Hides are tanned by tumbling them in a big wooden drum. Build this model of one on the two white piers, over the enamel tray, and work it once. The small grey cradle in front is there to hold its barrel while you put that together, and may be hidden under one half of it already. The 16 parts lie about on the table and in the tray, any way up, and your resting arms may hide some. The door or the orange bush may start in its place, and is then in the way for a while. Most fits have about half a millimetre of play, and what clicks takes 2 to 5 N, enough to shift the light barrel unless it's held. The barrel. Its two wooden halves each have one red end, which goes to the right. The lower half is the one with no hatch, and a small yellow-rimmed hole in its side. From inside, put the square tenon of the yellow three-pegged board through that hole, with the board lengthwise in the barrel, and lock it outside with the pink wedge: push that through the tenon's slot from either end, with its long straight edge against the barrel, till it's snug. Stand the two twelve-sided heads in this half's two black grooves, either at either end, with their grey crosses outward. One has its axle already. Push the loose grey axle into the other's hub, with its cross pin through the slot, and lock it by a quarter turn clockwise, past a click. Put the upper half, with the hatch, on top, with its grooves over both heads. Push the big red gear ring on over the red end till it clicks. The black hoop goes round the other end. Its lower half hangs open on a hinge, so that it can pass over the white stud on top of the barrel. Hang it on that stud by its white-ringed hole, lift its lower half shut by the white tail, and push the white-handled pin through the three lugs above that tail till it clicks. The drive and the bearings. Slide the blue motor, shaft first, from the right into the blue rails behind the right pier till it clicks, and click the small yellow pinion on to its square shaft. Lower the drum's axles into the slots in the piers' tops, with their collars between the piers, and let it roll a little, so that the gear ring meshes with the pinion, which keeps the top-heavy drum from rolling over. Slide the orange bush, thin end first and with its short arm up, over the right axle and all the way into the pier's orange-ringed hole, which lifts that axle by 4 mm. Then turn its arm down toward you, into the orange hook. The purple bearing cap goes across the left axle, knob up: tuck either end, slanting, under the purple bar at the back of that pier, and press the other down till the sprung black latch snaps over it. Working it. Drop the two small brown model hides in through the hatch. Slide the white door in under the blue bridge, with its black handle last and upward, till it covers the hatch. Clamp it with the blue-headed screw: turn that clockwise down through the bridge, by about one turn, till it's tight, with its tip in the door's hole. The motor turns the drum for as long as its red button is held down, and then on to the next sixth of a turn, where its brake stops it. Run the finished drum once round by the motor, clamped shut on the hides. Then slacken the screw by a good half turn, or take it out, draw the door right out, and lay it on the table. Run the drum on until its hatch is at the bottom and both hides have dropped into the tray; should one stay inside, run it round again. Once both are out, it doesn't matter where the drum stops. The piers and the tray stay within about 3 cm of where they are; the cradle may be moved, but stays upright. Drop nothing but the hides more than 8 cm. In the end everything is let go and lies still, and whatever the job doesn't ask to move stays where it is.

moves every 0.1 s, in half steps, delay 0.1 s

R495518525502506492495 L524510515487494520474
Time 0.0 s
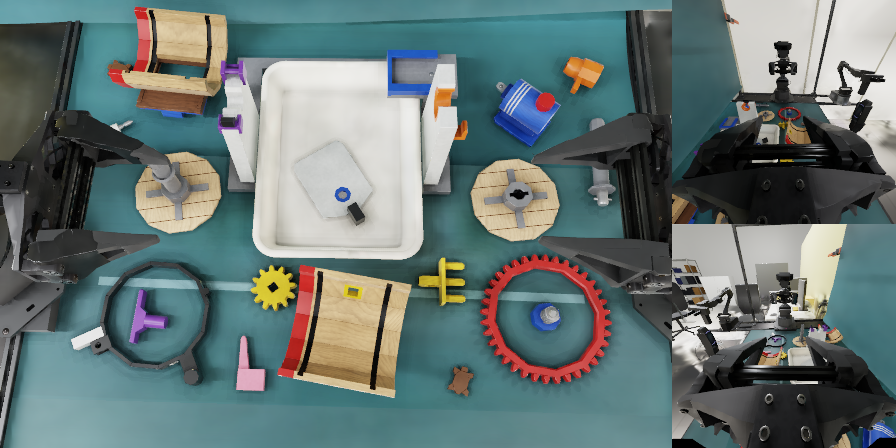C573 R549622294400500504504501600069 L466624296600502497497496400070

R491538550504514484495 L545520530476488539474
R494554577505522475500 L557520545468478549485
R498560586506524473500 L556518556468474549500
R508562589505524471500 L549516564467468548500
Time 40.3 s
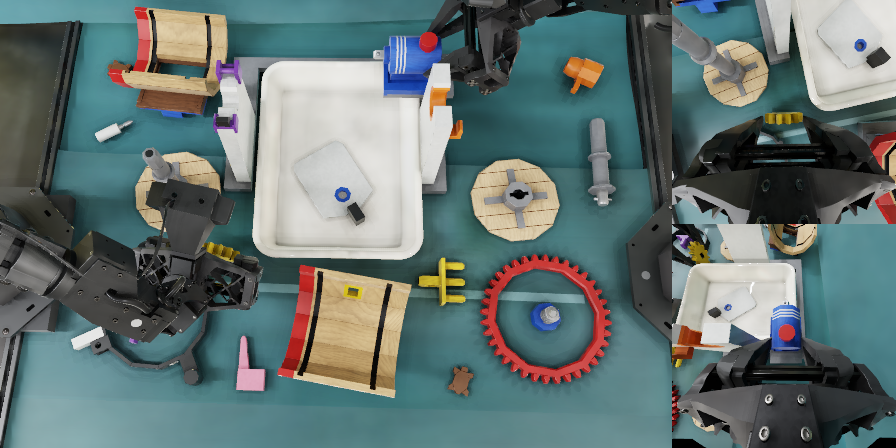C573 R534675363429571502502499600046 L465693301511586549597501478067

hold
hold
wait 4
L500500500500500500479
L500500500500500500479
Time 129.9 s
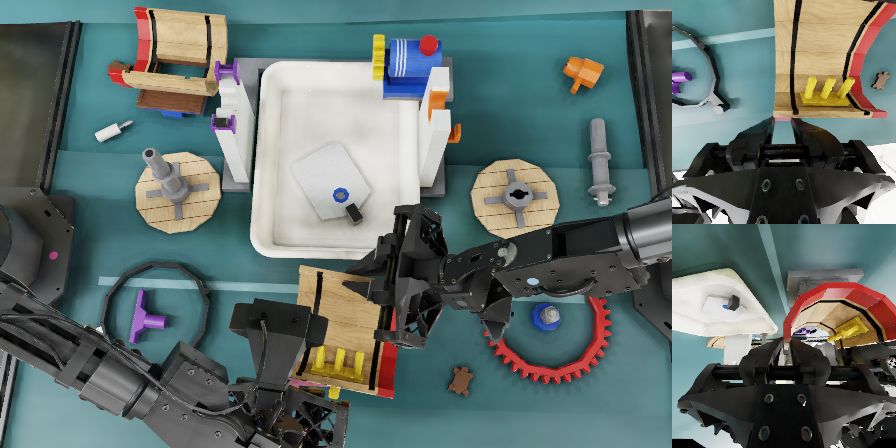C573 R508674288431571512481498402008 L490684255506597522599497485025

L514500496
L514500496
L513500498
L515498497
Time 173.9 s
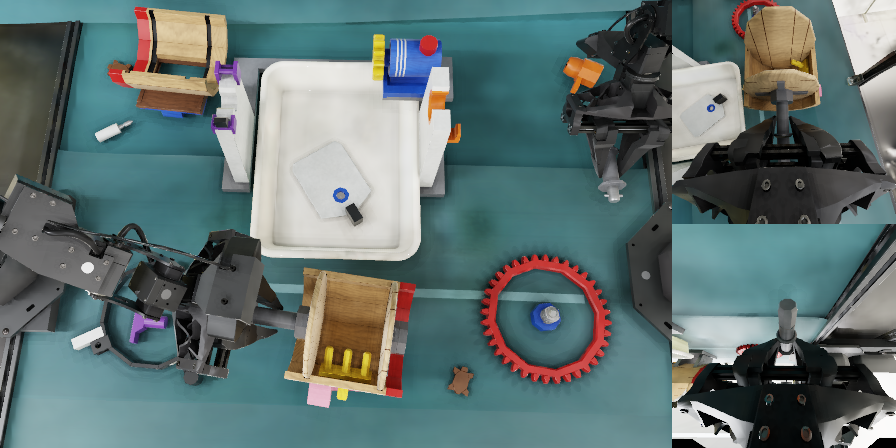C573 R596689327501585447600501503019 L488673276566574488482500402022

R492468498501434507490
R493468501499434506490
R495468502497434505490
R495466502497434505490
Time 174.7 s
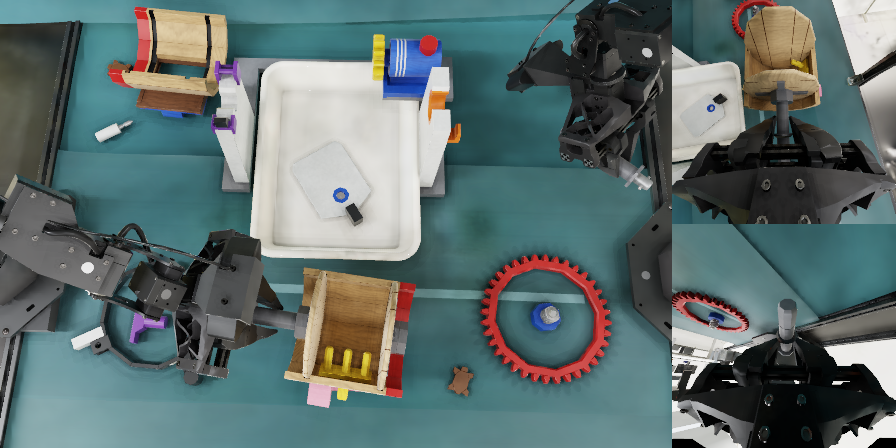C573 R595679325539581456565510575019 L488673276566574488482500402022

R488458509493434501490
R486456508492434498490
R484454507492434498490
R483450506491436495490
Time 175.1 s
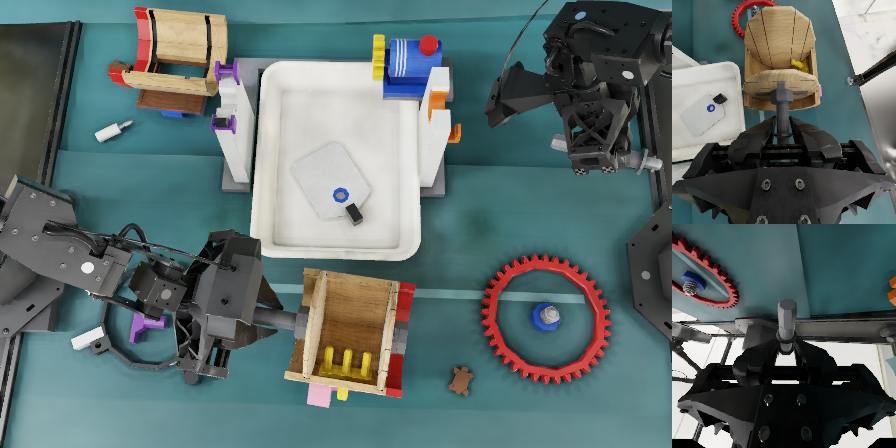C573 R594673325555577469530516594019 L488673276566574488482500402022

R480448507491436495490
R478446506490436492490
R477444505490436492490
R473442503490436490490
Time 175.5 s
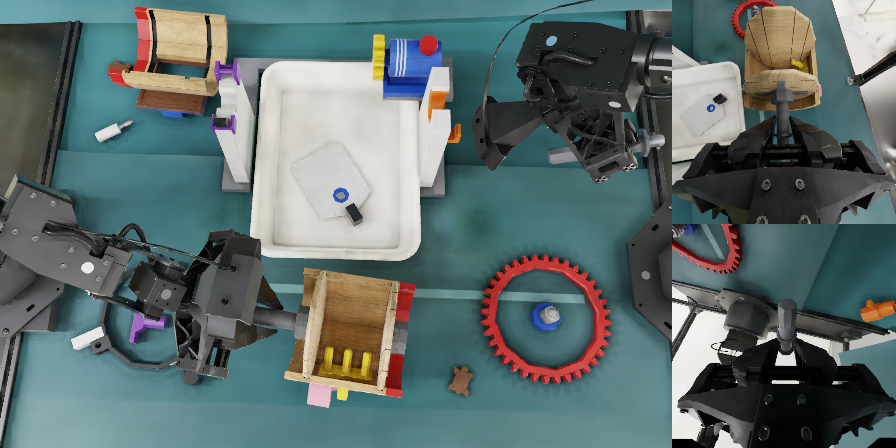C573 R591665326568572488492524597019 L488673276566574488482500402022

R470438501491436488490
R470434497492438486490
R469432494490438485490
R466434491492438482490
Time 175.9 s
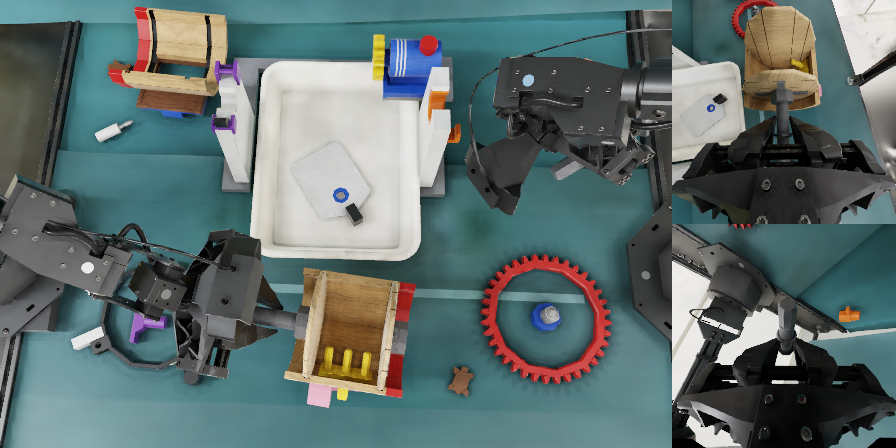C573 R586656325575565511459534584019 L488673276566574488482500402022

R463436489493438480490
R455458487494440478490
R450480486495440477490
R443502482496440475490
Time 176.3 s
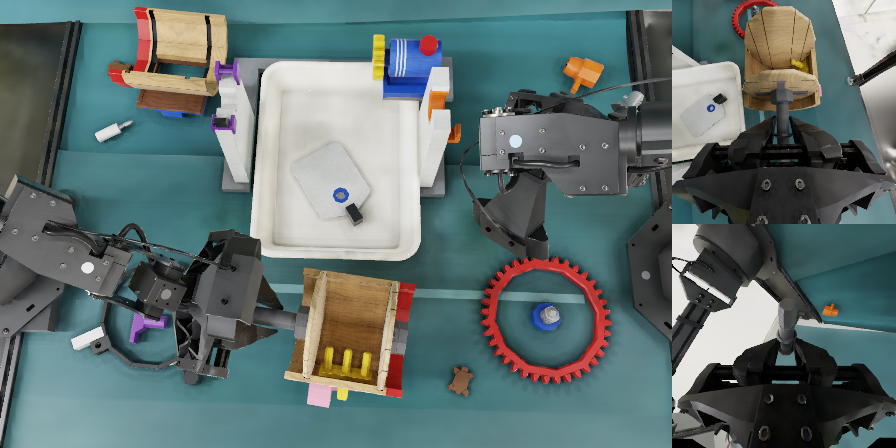C573 R580647323575556536436547561019 L488673276566574488482500402022

R440512481497440473490
R438520475496440470490
R436520471498440471490
R437520465499440470490
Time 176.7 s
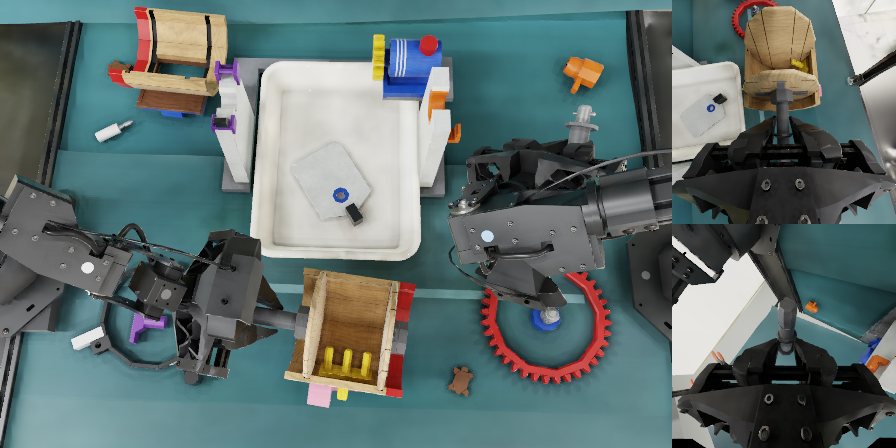C573 R570650318566544560428561534019 L488673276566574488482500402022

R437520461501440469490
R440520455502442467490
R440520451504442468490
R443520446505442466490
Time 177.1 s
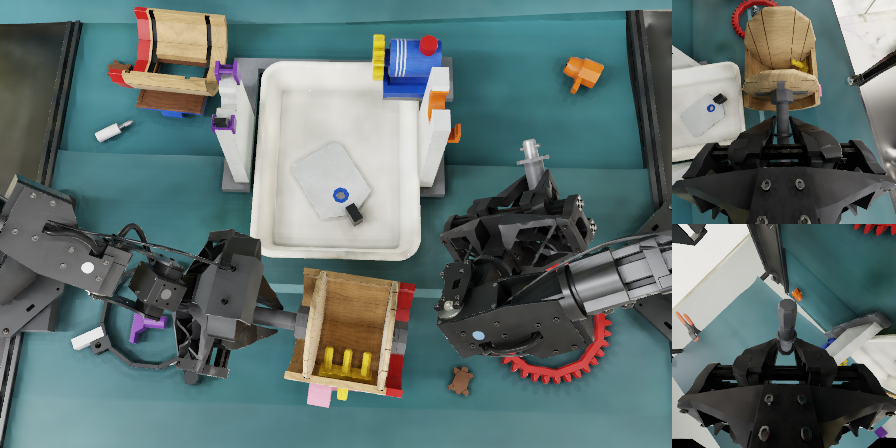C573 R560655311549532581435576509019 L488673276566574488482500402022

R442520440508442465490
R444522435509444464490
R449522431510444465490
R454524426512444466490
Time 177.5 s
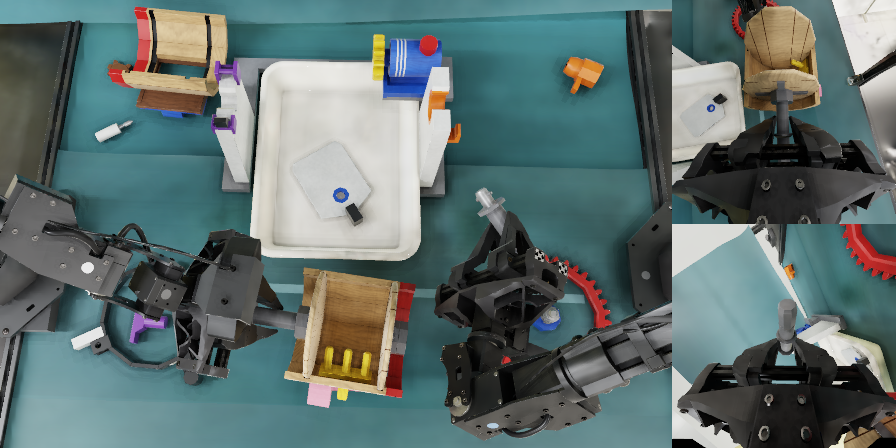C573 R551660300524520595454589493019 L488673276566574488482500402022

R457524421515444465490
R461526417518446464490
R464526412519446465490
R469526407521446466490
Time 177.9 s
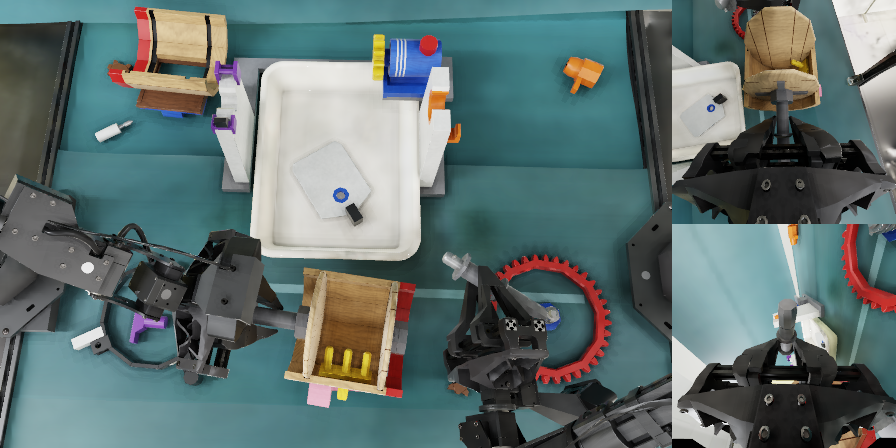C573 R544665286495509599479597490019 L488673276566574488482500402022

R471528404524446465490
R464520428518460476490
R457510453513472484490
R468500483506488494490
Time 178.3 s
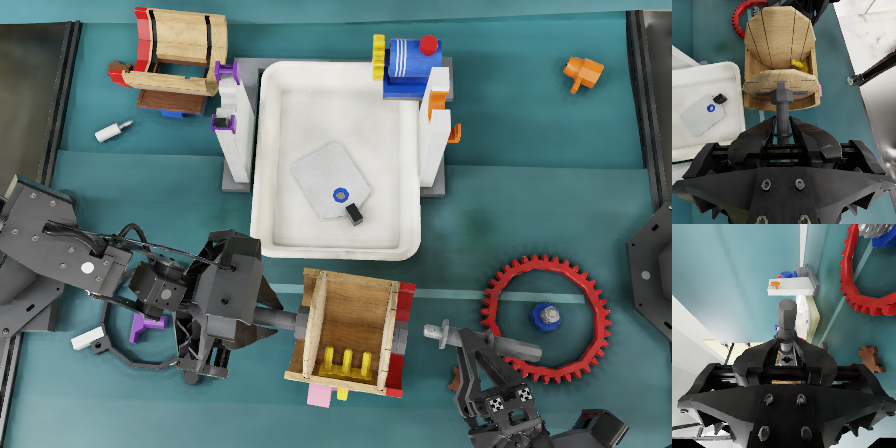C573 R539670271468501595500600499019 L488673276566574488482500402022

R481496497
R490494501
R494494503
R494492503
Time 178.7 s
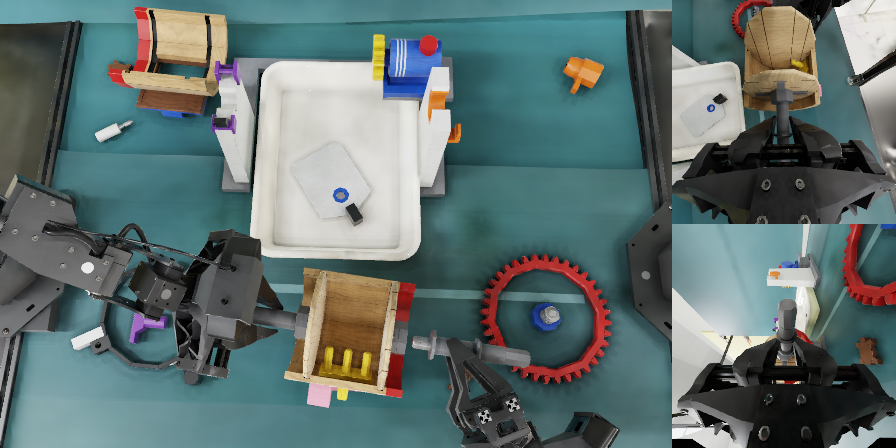C573 R537671269464500593501600500019 L488673276566574488482500402022

R494492503
R496494503
R499494502
R500494500
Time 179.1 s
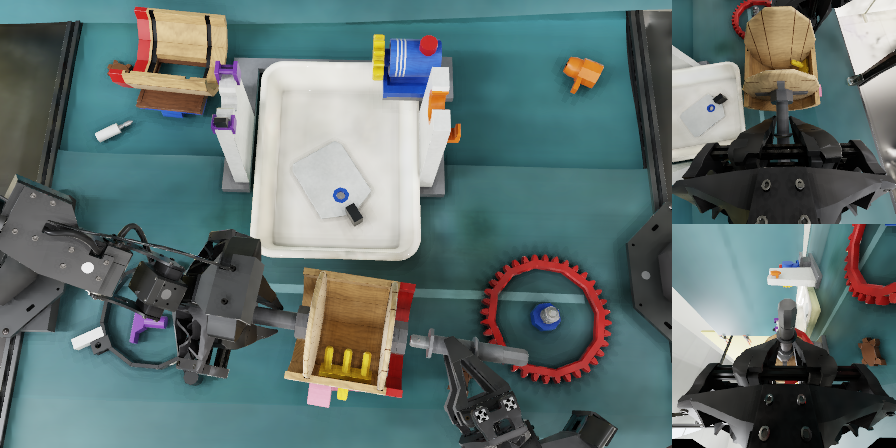C573 R536671269464500593502600501019 L488673276566574488482500402022

R500494500
R500494500
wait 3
R495496502
R490498506500498500490
R491498504
R495500502
hold
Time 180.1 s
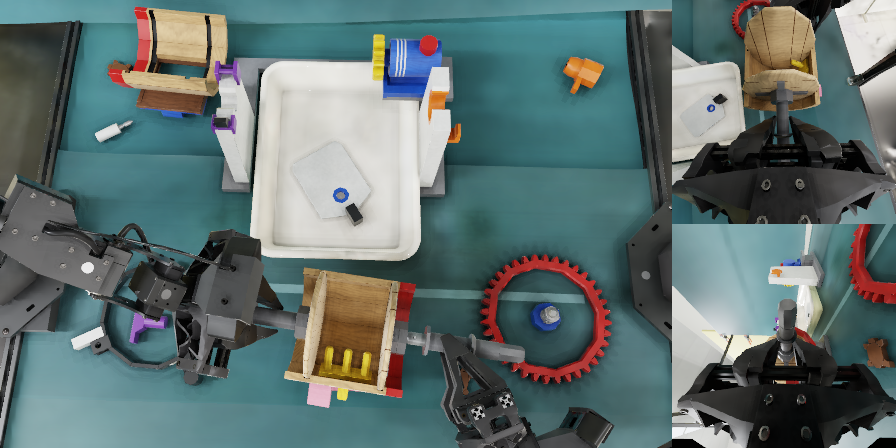C573 R535670270464499593501600502019 L488673276566574488482500402022

hold
hold
hold
R498500499497498501490
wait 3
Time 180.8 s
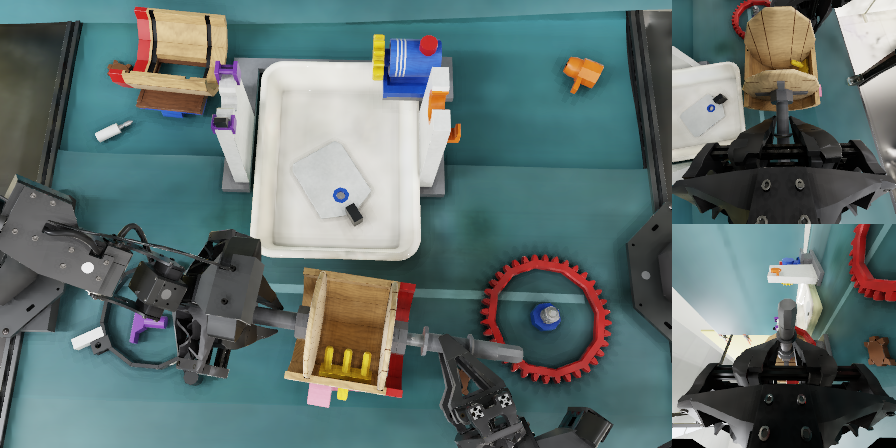C573 R534670270463500593501600500019 L488673276566574488482500402022

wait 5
R499502502
hold
R496502500
R496502500
R495502502
R495502502
R493500501
R495500502
R496502500
R496502500
R496502500
R496502500
hold
hold
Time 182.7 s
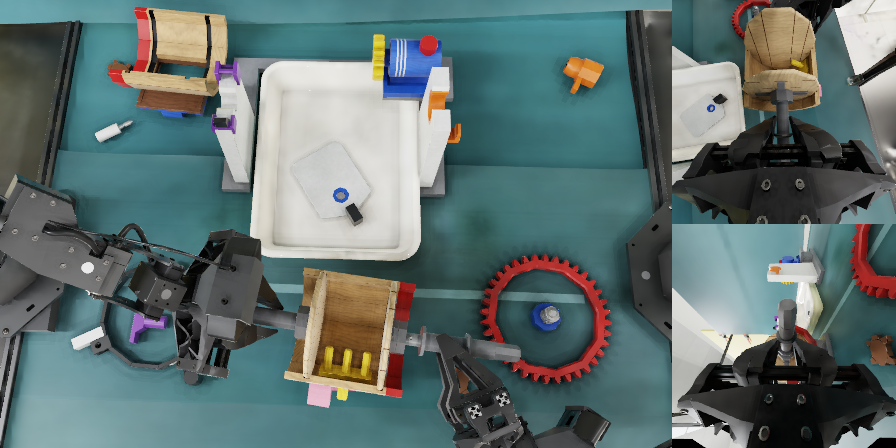C573 R534670270463500593501600500019 L488673276566574488482500402022

hold
R493502501
R487502502
R486502504
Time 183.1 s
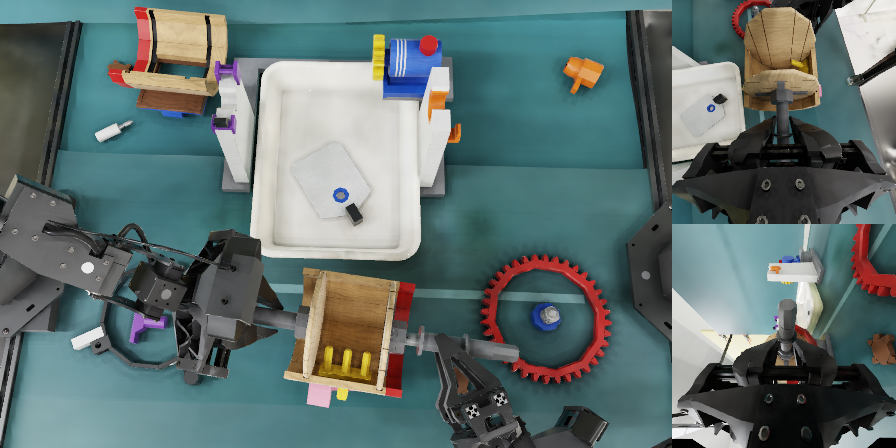C573 R533670270463500593501600500019 L488673276566574488482500402022

R486502504
R486502501
R487502502
R487504502
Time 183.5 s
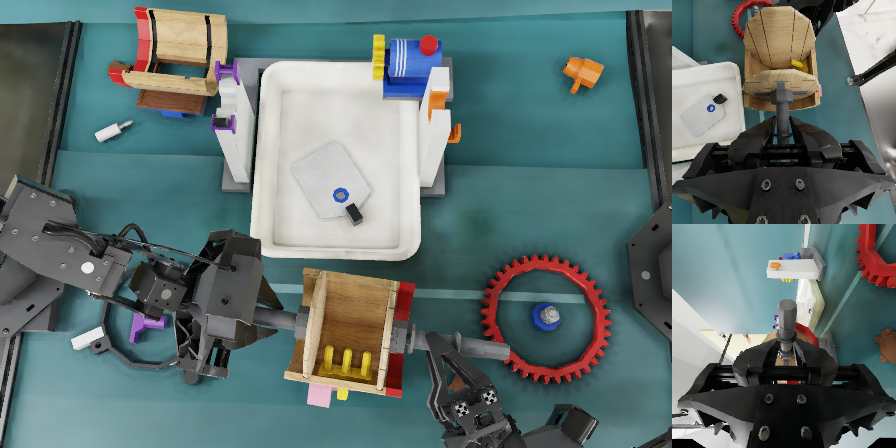C573 R531670271463500593501600500019 L488673276566574488482500402022

R485504503
R487504502
R500500500
hold
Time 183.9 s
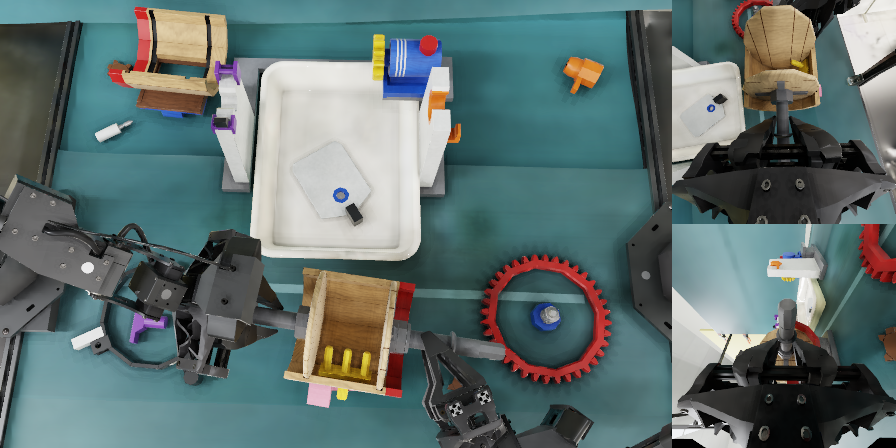C573 R530670271464500593501600501019 L488673276566574488482500402022

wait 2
R498502499483498502490
R500502500467498502490
R498500499456498505490
R497500501453498506490
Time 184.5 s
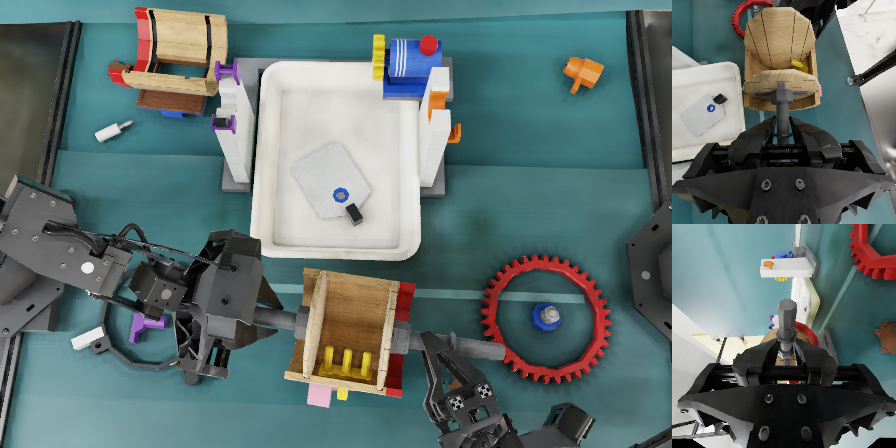C573 R530670271464510593501599489019 L488673276566574488482500402022

R498500499453500506490
R500502500452500508490
R498502499452500508490
R498502499452500508490
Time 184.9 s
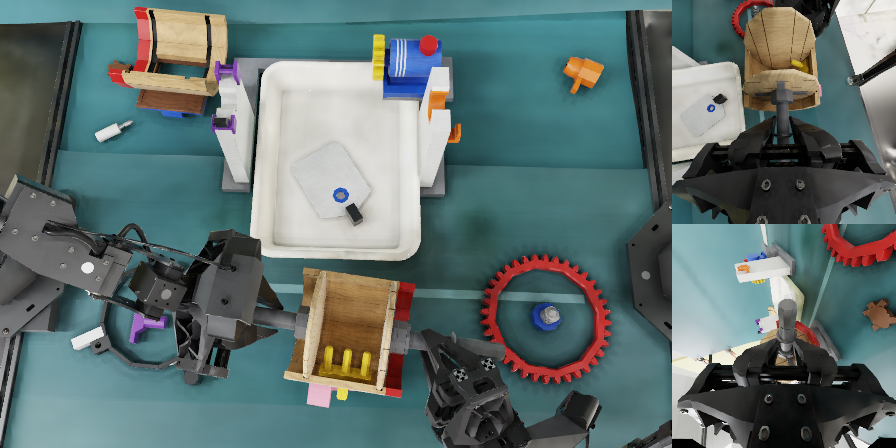C573 R530671271463534586497593462019 L488673276566574488482500402022

R500502500454500509490
R498502499454500509490
R498502499455500507490
R498502499453502506490
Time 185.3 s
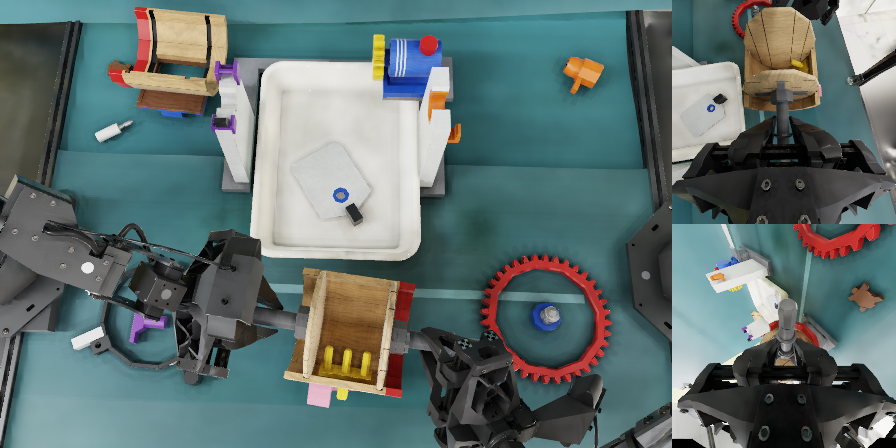C573 R529671270461555574494579438019 L488673276566574488482500402022

R498502499452502508490
R499502497452502508490
R499502497454502509490
R498502499454502509490
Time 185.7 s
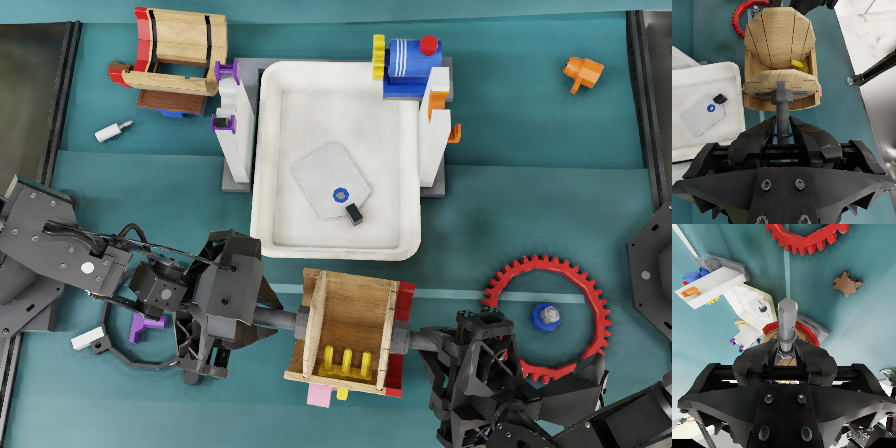C573 R529672270460572557490558419019 L488673276566574488482500402022

R498500499454500509490
R499500497452500508490
R497500496452502508490
R497500496452502508490
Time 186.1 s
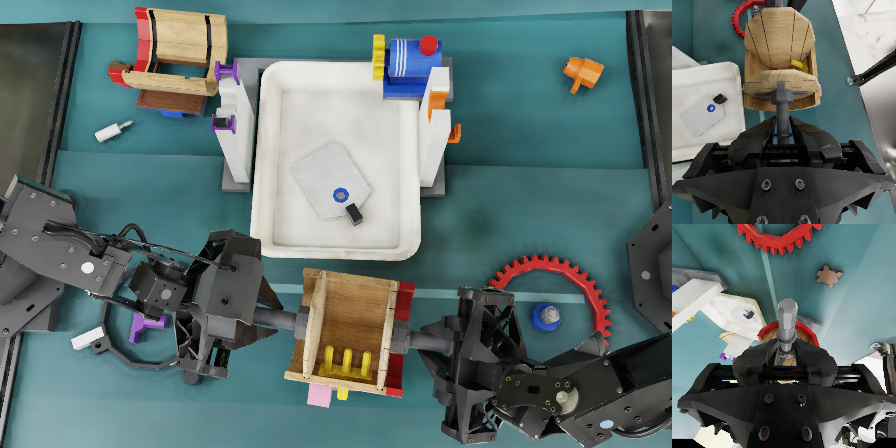C573 R529672270456583535488533406019 L488673276566574488482500402022

R497500496452502508490
R497502496452502508490
R496500495452504508490
R496500495452506508490
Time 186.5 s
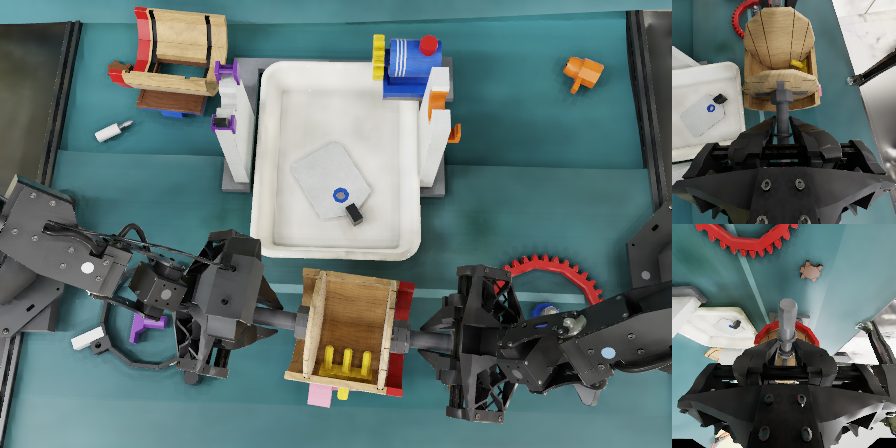C573 R529672270453588511488506401019 L488673276566574488482500402022

R496502495467504507490
R496502495482504504490
R497502496493504501490
R496502498495504502490
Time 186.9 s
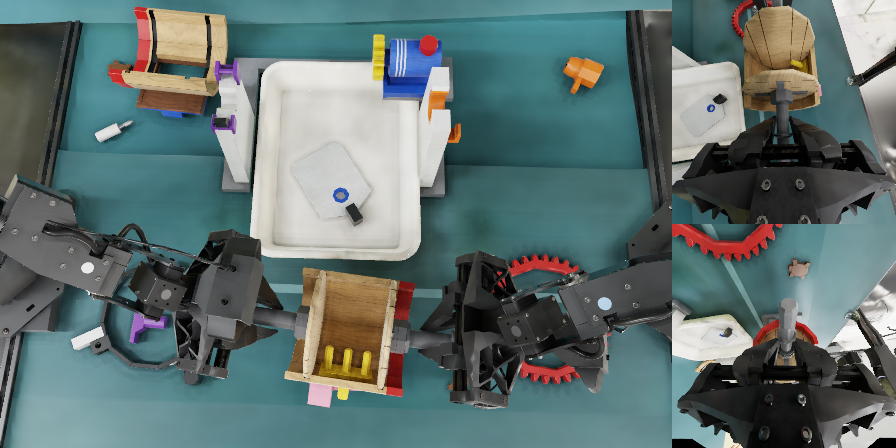C573 R529672269451587498488491401019 L488673276566574488482500402022

R497502496495504502490
R496502498496504500490
hold
hold
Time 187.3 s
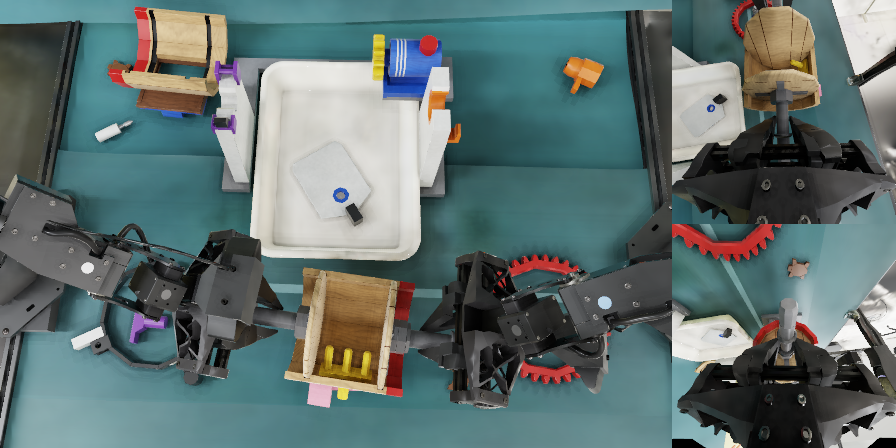C573 R529672269451587497488490401019 L488673276566574488482500402022

R498502499497504501518 L500500500500500500518
R498500499497502501518 L500500500500500500518
R498500499500502500513 L500500500500500500513
R502504496
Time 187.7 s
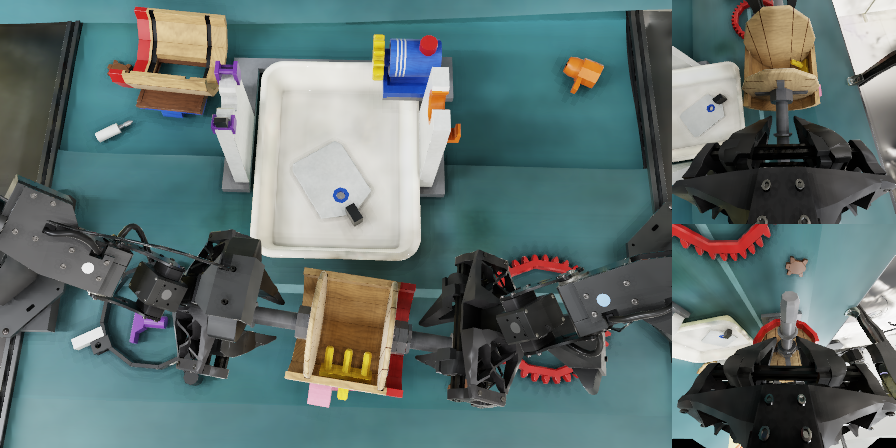C573 R529672269450587497485488402035 L488673276566574488482500402037

R502502496
R502502496
R500502496
R515474497 L482480504
R529448498498502499500 L464460507
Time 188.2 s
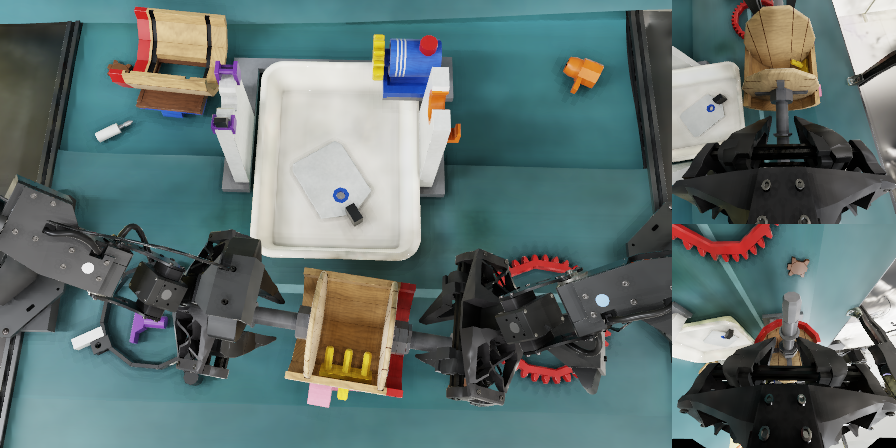C573 R529672270451587498485489402035 L488673276566574488482500402038

R531432506486524501500 L466420508
R525432512475544504500 L470400509499496502500
R516442516469554506500 L487406527491478509500
R514450519468558505500 L499420547483464514500
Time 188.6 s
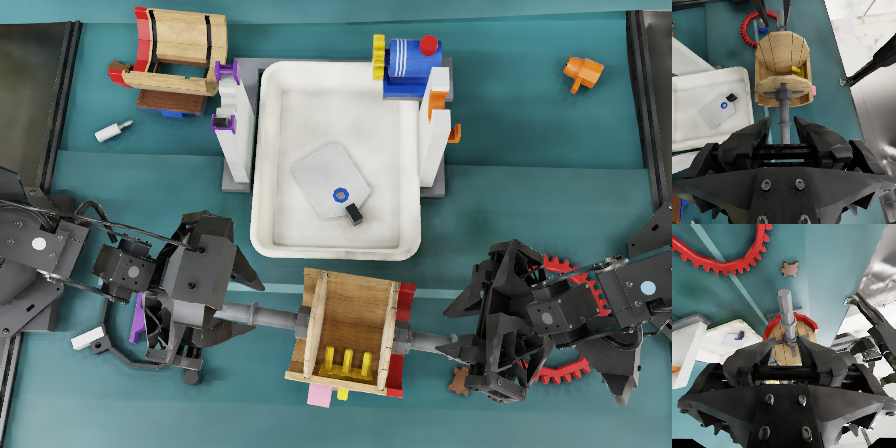C573 R534663271451587498468480407035 L483660278566574489484500401038

R513456521469558503500 L503456568479450518488
R514458524469560503500 L507478579476442519488
R515458522466560504500 L504490580476440519493
R513458521468558505500 L502496579478442520500
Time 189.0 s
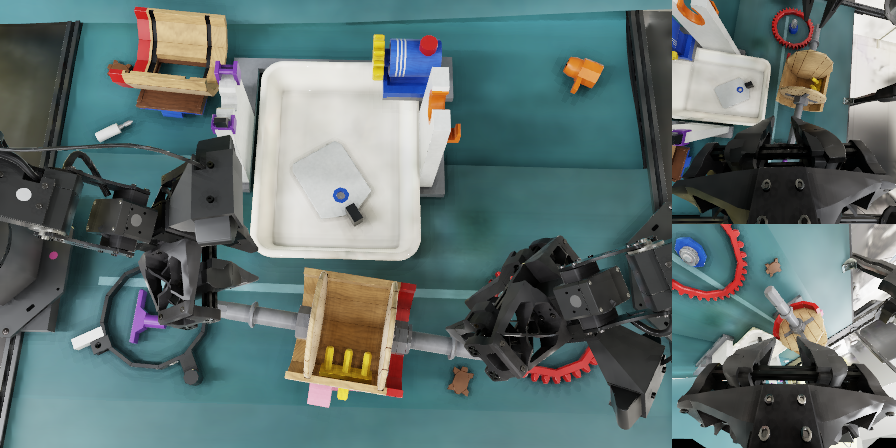C573 R538657274450587499438464430035 L484652289560580499514488402027

R515460522468558505500 L498496579479442518500
R516460520466558504500 L494494577477442517500
R516460520465558506500 L489494574477440517500
R518460521465560506500 L486494575478440515500
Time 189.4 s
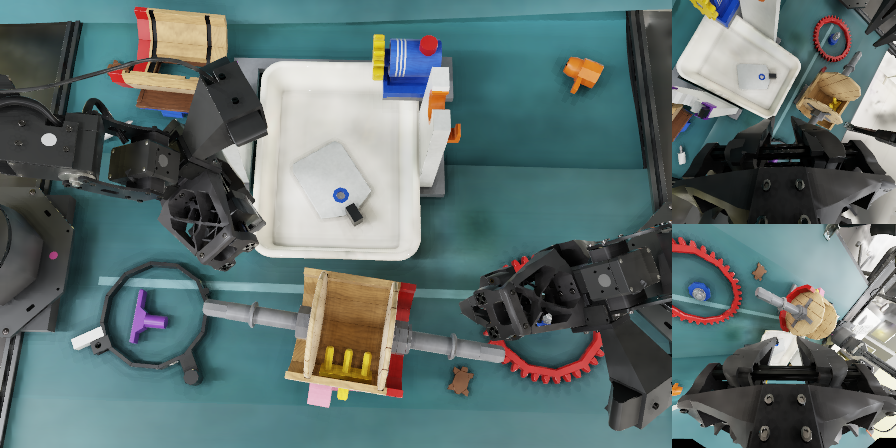C573 R541651277449586500419452466035 L484651303550587507550478416027

R519462520465560506500 L483492573481440514500
R520464518466558504500 L481492572481440514500
R520468518466558504500 L476492572479438513500
R521472516463558505500 L475490571479440513500
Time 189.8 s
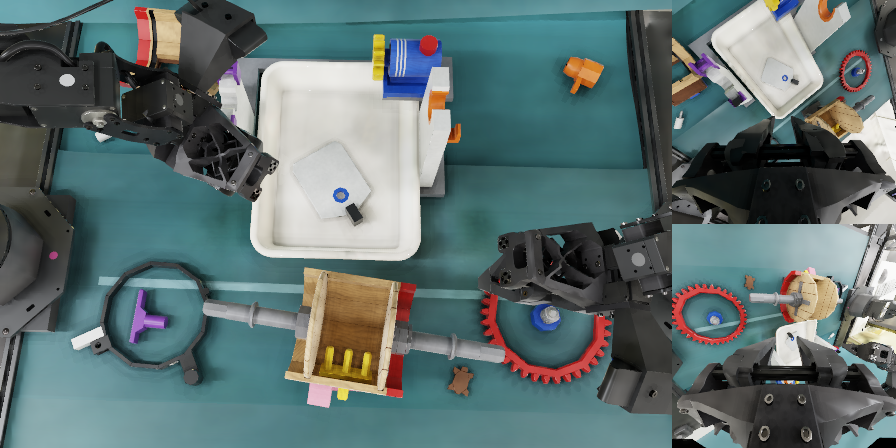C573 R545646280448585501415448508035 L481650316538592512579475445027

R520474518463558505500 L469490568482440513500
R521478516463558505500 L469490565482438513500
R523484517464558503500 L465496559482438513500
R525488516464558503500 L464500558480440512500
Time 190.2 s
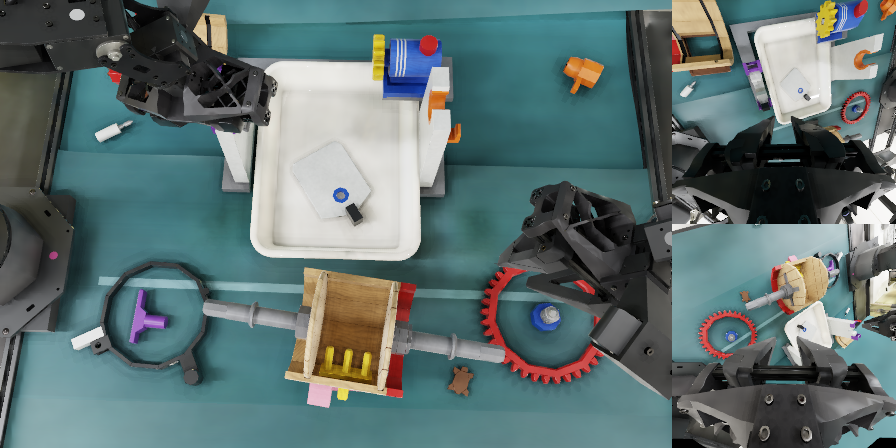C573 R549642283446584501427452548035 L476648328526596514596476482027

R526492515464556503500 L463506555480440512500
R526492515464556503500 L461510554480438512500
R526494515465556501500 L459508550480438512500
R526494515465556501500 L458508548480440512500
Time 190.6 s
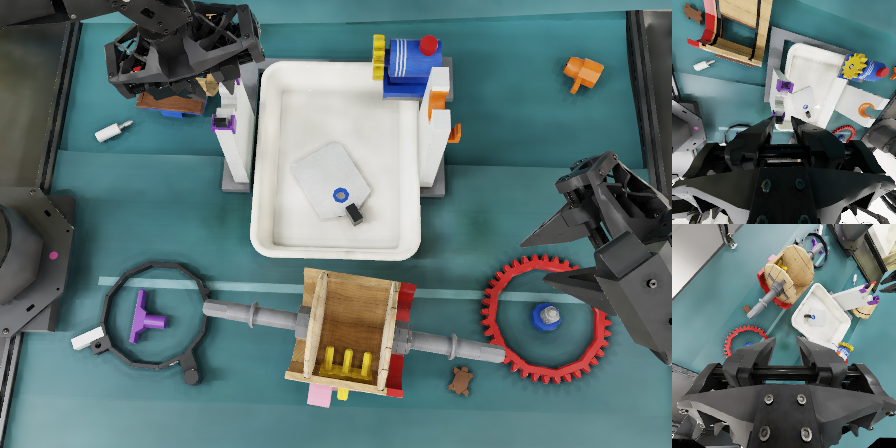C573 R553639285444583501451465580035 L470649338515598510596483522027

R526496515462556502500 L454508546480440512500
R526496515462556502500 L455508544480438512500
R526498515462558502500 L453506540481438510500
R526498515464556503500 L451506539480438512500
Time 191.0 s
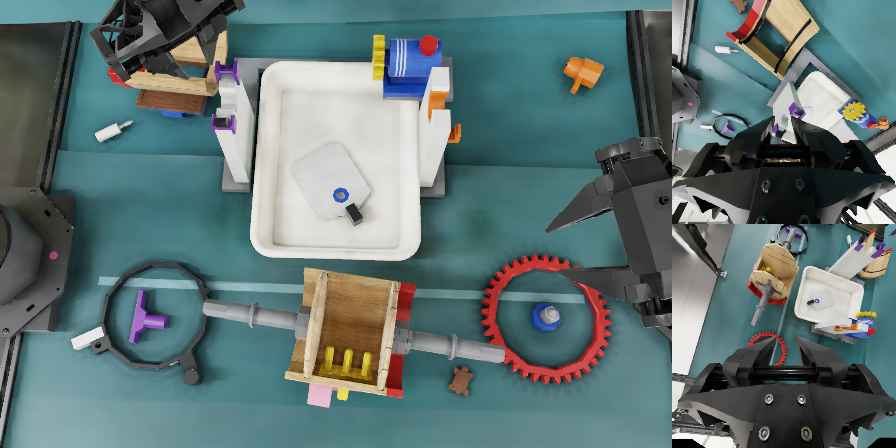C573 R558637287443582502483486598035 L463651347507600502581493558027

R518502510477536501500 L450504536480438512500
R508504507491516500500 L451502535480438512500
R503506504 L449502534480438512500
R501508503 L449502531479438513500
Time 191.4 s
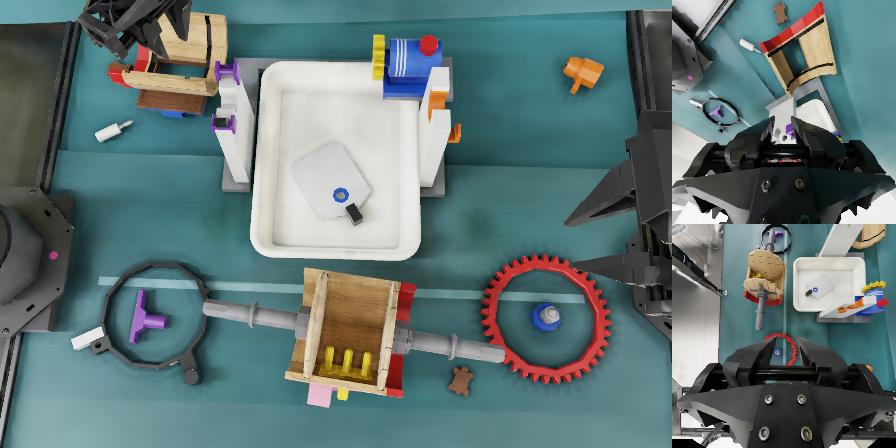C573 R560636288442582502503499600035 L455652355501600493553506585027

R500508504 L448518528481440514500
R498506504 L449532527481442514500
R499506502 L465568510486462508500
R499504502 L479598493491480504500
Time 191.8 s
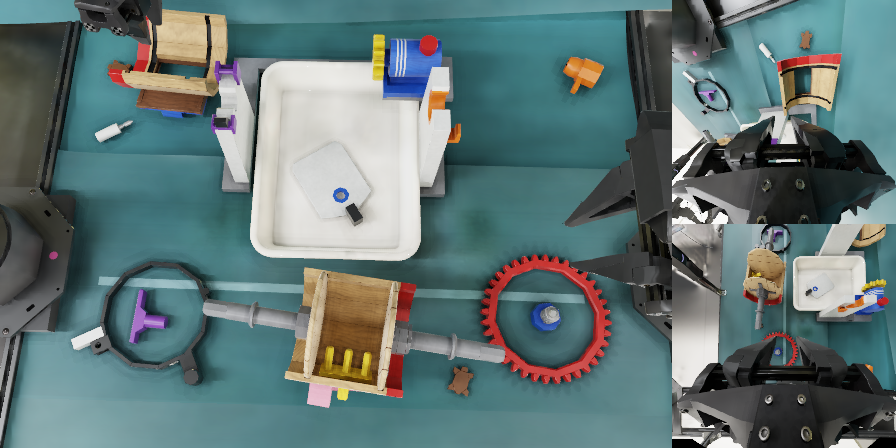C573 R560637288443582502503499600035 L447656361499599483519517597027

R499504502 L489574483494494503500
L492538482494496503500
L493512484495498504500
L493508484495498504500
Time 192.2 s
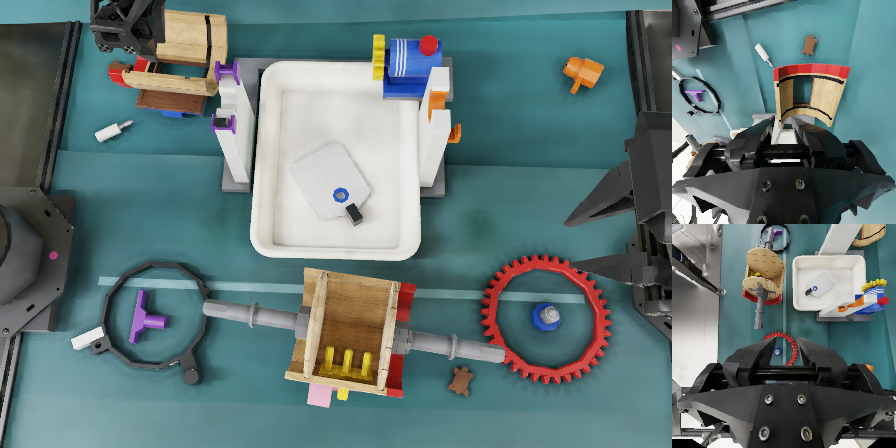C573 R560637288443582503503499600035 L446666362499598482514518597027

L494506485494500503500
L494506483494500503500
L496504486
L498502492
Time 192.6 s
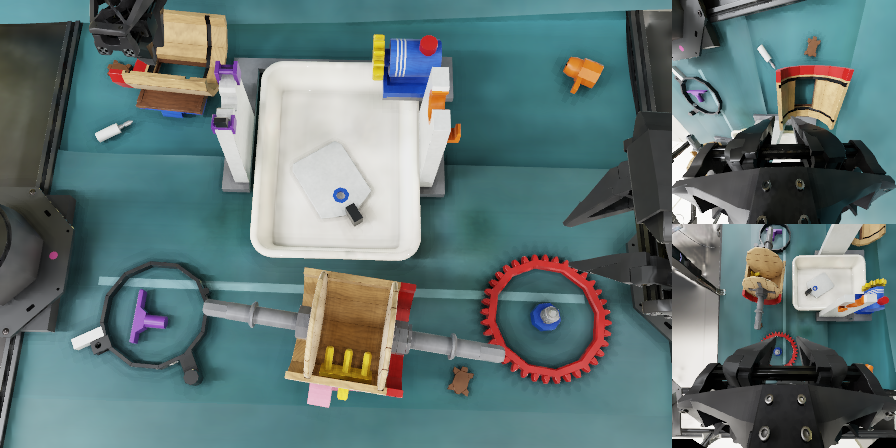C573 R560637288443582503503499600035 L445667361498598480513520597027

L497500496
hold
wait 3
L500516496
L499530490
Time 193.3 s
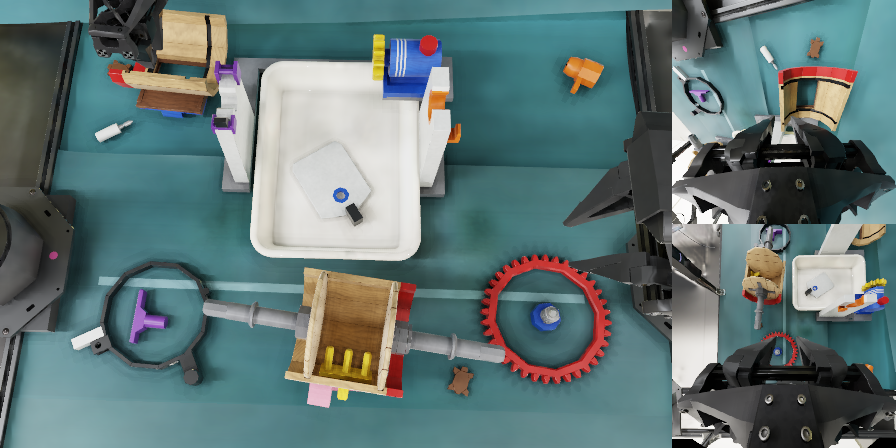C573 R560637288443582503503499600035 L445667360498598479513521597027

L499536490
L501532489502500501500
L502524492
L501520494
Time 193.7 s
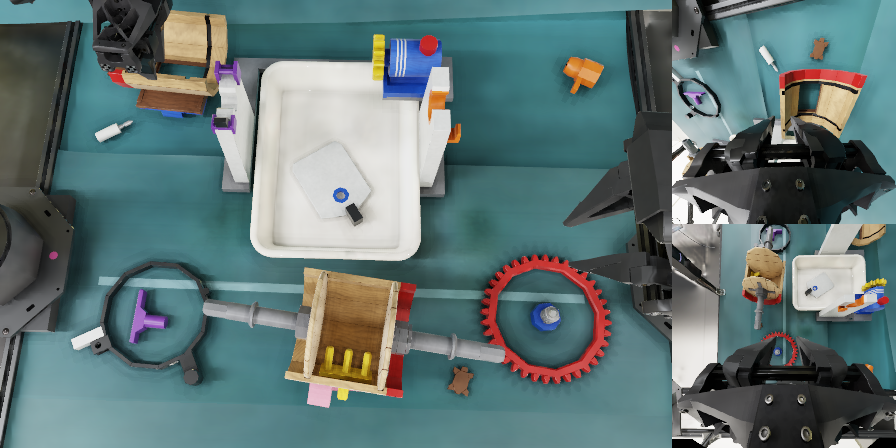C573 R560637288443582503503499600035 L444672358498598480512520597027

L500520496
L499522497
L499522497
L500522496
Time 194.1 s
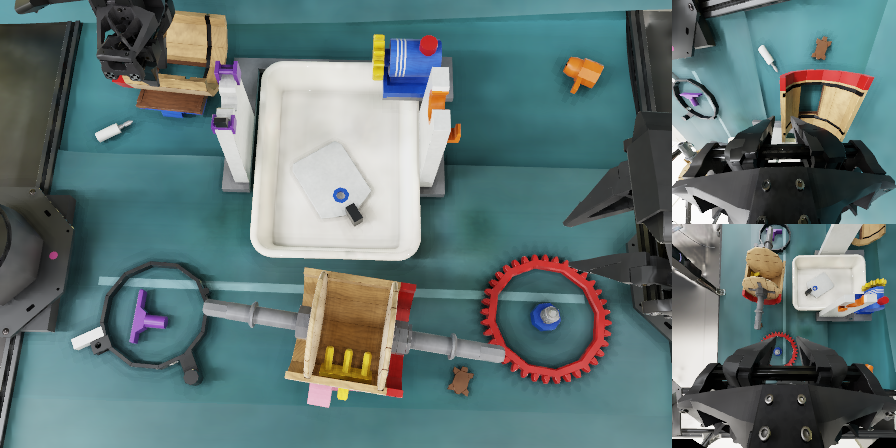C573 R560637288443582503503499600035 L444675358498598480512520597027

L500520496
L502514496
L501508498
L501506498
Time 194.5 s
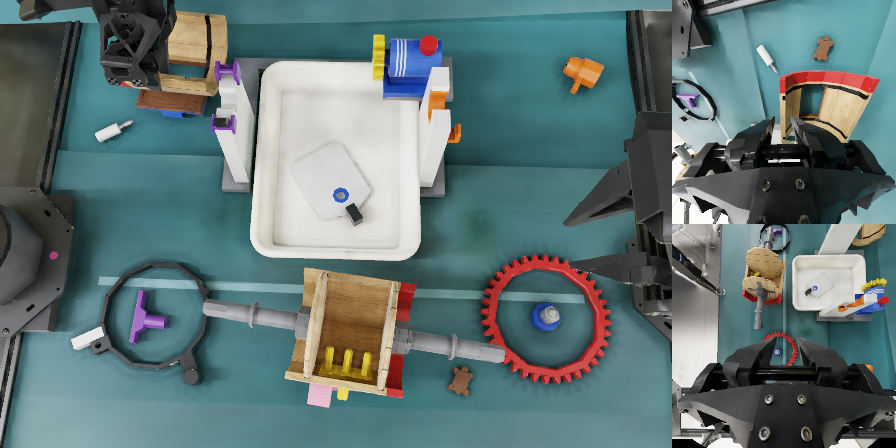C573 R560637288443582503503499600035 L444677357498598480512520597027

L501506498
hold
hold
hold
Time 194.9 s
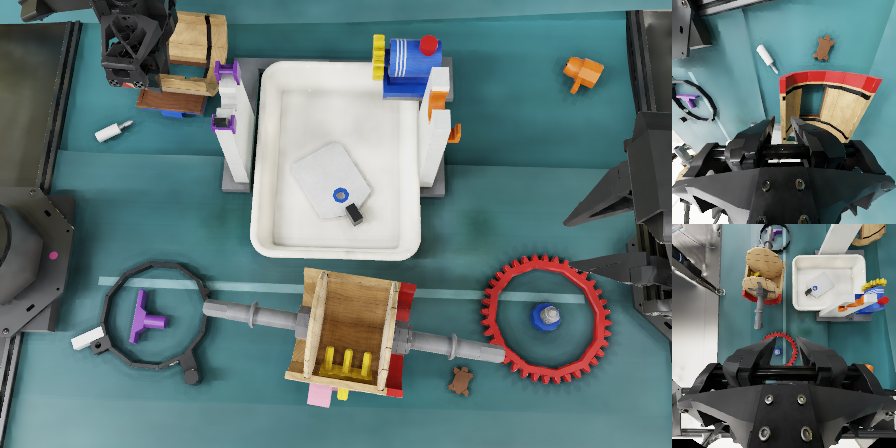C573 R560637288443582503503499600035 L444677357498598480512520597027

hold
L500500500500500500473
L500500500500500500473
L500500500500500500486
L500500500500500500493
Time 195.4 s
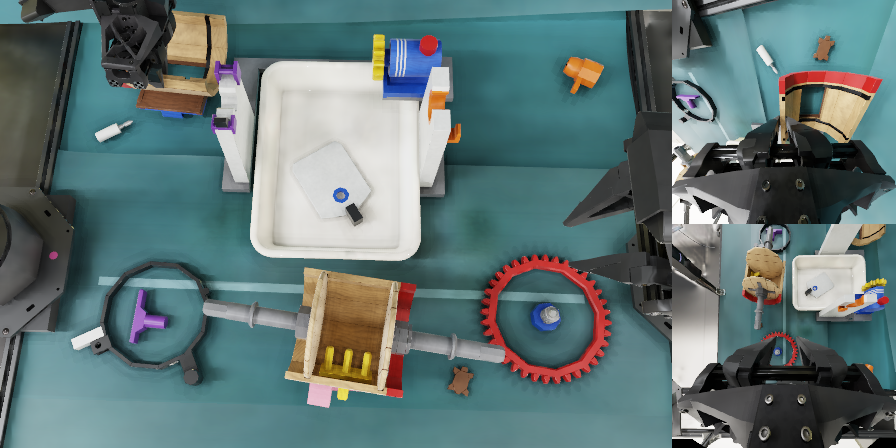C573 R560637288443582503503499600035 L444678357498598480512520597008

L500500500500500500493
L500498500500500500493
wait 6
R476478507518484501512 L502468501
R452456512536468501512 L503436504
R434440516549460502507 L513392514
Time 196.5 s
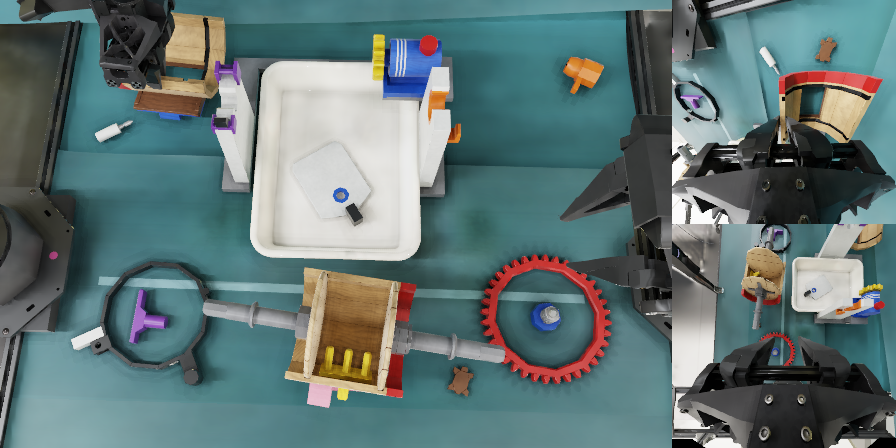C573 R558636289443582505498493600043 L444676356496597478512522597008

R428434515551458503500 L521364523506500494493
R426434510552458501500 L519356520506500494493
R424434509552458501500 L515358515505498496493
R424434506553458499500 L508360507505498496493
